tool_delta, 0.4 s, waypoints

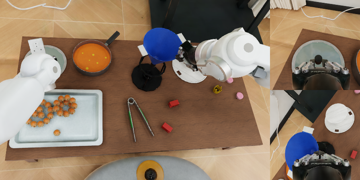R 252 607 412, -8 86 50, 66 43 -62, 1. L -220 819 474, -21 79 57, 94 0 34, 22. Camera 1068, 16 90 41, 98 -18 0

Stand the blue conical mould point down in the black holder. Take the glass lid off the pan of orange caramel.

R495501507501500499499 L500501500499500501484
